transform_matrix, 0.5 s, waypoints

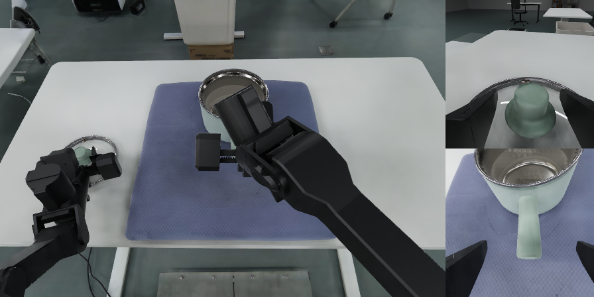R 401 -3 154, 65 16 -74, 8 -99 -14, 86. L 458 385 42, 93 28 -25, 29 -96 0, 61. Camera 88 17 612, 56 3 -83, 2 -100 -3
right matrix: 0.757 0.077 0.649 0.401 -0.036 -0.987 0.160 -0.003 0.652 -0.144 -0.744 0.154; gripper: 0.086
left matrix: 0.240 0.288 0.927 0.458 0.068 -0.958 0.280 0.385 0.968 -0.004 -0.249 0.042; gripper: 0.061

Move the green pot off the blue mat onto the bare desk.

right matrix: 0.752 0.077 0.655 0.412 -0.034 -0.987 0.156 0.001 0.658 -0.140 -0.740 0.144; gripper: 0.060
left matrix: 0.239 0.283 0.929 0.443 0.066 -0.959 0.275 0.381 0.969 -0.004 -0.248 0.049; gripper: 0.086
